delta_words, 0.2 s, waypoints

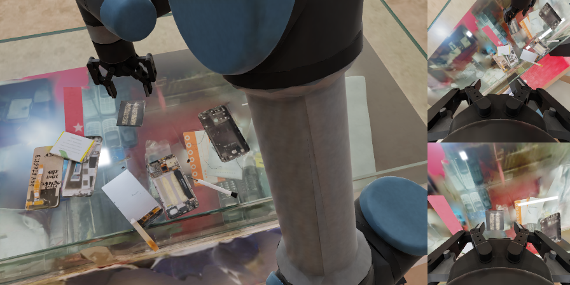R -193 638 549, 9 99 -12, 100 -9 -1, 72. L -398 392 370, 0 100 -1, 88 0 -47, 85. Camera 701, 0 84 54, 100 0 0

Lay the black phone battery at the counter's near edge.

R left 6 down 22 tipaway 7 tipleft 5 open 1 L right 0
